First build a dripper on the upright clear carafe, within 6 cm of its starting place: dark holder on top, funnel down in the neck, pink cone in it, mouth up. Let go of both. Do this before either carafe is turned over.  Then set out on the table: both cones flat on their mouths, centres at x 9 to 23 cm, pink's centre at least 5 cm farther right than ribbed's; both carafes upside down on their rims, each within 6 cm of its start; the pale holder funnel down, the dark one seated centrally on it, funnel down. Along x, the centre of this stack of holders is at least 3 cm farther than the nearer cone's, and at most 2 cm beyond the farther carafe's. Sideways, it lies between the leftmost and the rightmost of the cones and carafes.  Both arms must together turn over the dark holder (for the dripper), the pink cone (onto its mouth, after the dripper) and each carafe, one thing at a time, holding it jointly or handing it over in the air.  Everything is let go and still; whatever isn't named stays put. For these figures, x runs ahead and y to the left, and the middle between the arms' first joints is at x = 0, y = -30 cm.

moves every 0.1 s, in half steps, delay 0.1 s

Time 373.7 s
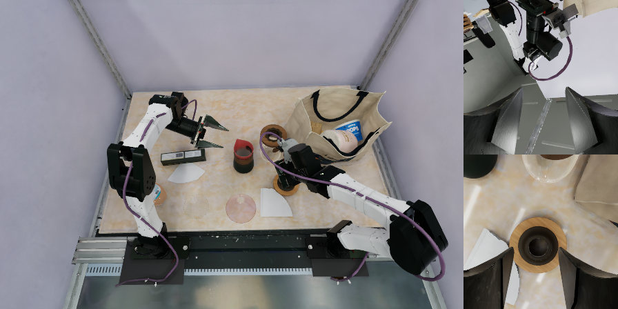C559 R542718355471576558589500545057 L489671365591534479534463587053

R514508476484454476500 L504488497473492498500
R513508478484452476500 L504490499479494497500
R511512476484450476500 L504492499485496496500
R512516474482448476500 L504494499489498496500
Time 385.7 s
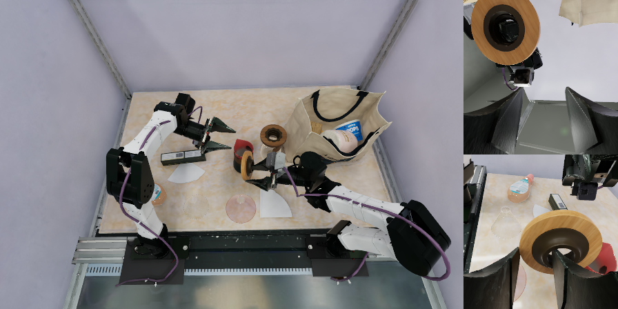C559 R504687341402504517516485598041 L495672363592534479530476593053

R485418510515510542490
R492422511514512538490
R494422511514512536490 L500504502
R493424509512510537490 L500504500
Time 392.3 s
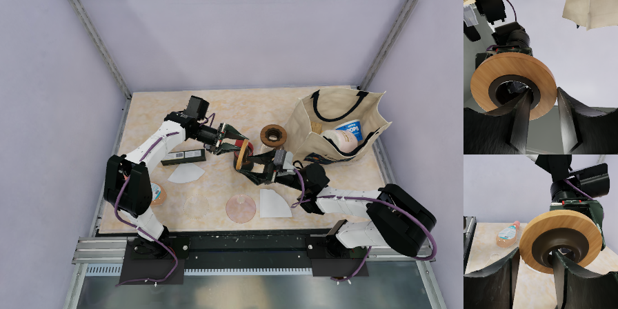C559 R500672343407471523528485595041 L506673359591535479530476592032

R502500498498500500510
hold
R508506497
R516508496
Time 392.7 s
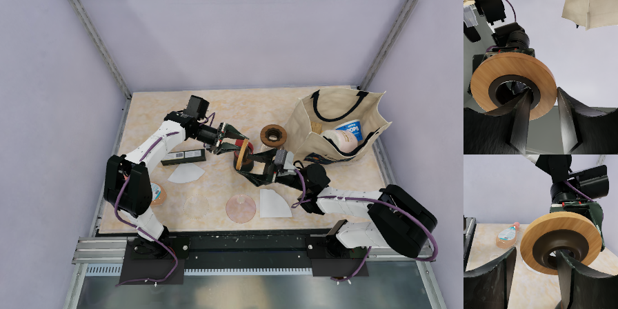C559 R500671343407471523528484595051 L506673359591535480530476592032

R529510490
R542512483
R557514487497500496500
R564520492493500495500
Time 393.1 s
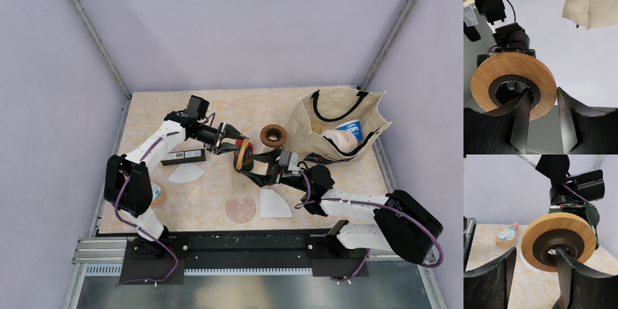C559 R504669342408469523529482594051 L506673359591535479530476592032

R559530501491502491500
R551546504484502486500
R533554507479500485500
R524554509478500485500
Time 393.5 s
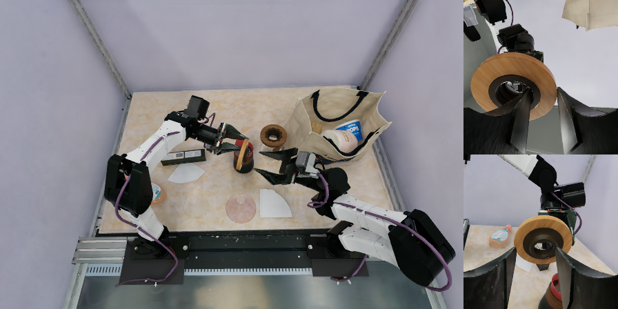C559 R514665342409467525533478592051 L506673359591535479530477592032

R511554504478498487500 L496506499501498506490
R505554503478498489500 L492514499502498512490
R502550502480498491500 L484528500504496524490
R503548504481498493500 L478540499505496534490
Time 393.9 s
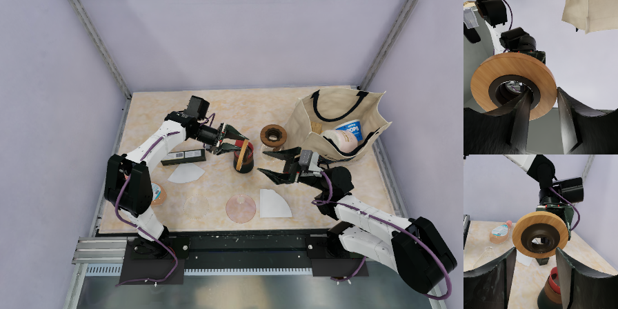C559 R515666342408469524532479592051 L506675359590539480530477593032

R503546504483500493500 L472550502508494541490
R503546506483500493500 L466560503507494547490
R501540504485500492500 L462566504506492550490
R501526504489500496500 L460566504506492552490
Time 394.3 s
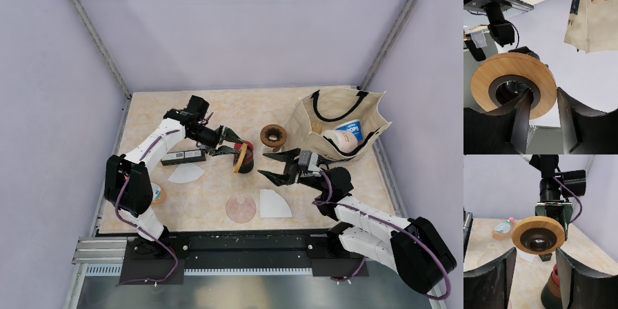C559 R516670342407472525531482593051 L503680360583554484532479592032

R500514502493500497500 L458564504506492554490
R500506502 L458560504508492553490
L460552504508492553490
L458550502508492553490
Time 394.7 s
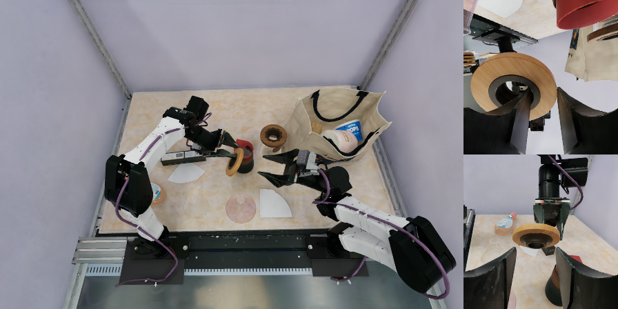C559 R516672343407475526531485594051 L497689361569572489532483593032

L460546500507492556490
R500496500 L458544500507492558490
L456544501507490560490
R500496500 L454548503505488562490
